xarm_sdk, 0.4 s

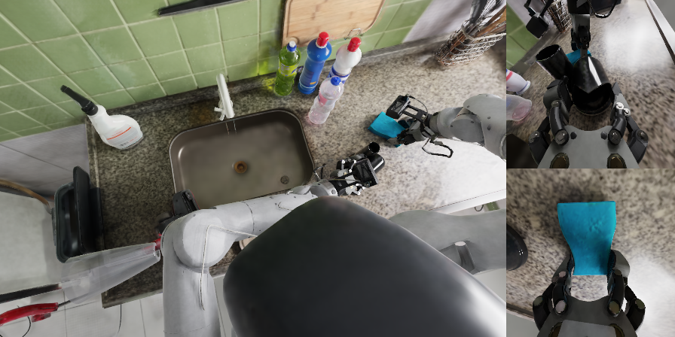R 212 -564 164, 34 9 -94, 25 -97 0, 64. L 180 -379 208, -4 -98 -22, -96 10 -26, 71. Camera 191 17 956, 23 -15 -96, -56 -83 0
right.set_servo_cartesian([211.7, -563.9, 164.3, -179.9, -20.7, 14.6])
right.set_gripper_position(449)
left.set_servo_cartesian([179.6, -379.5, 208.0, -129.9, -70.4, -144.2])
left.set_gripper_position(503)

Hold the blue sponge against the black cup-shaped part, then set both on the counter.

right.set_servo_cartesian([210.8, -565.0, 163.7, -179.9, -20.5, 14.5])
right.set_gripper_position(317)
left.set_servo_cartesian([182.5, -379.5, 207.7, -129.4, -70.0, -144.6])
left.set_gripper_position(353)
